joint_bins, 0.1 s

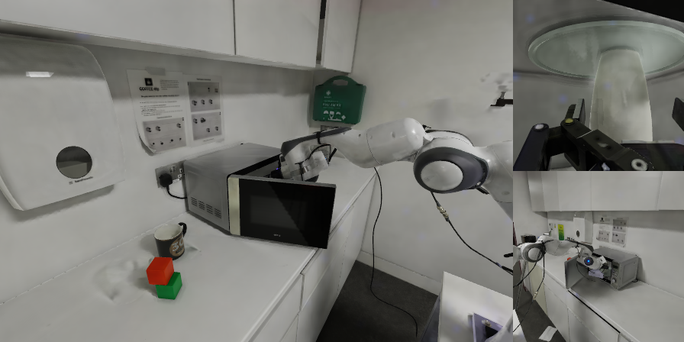R joints 6 43 -8 -77 94 156 -100, 890 17 121, 80 36 -48, -41 91 1, 87. Camera 301 697 549, 60 -72 -36, -77 -64 0

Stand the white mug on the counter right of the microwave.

128 130 128 131 127 128 130 255
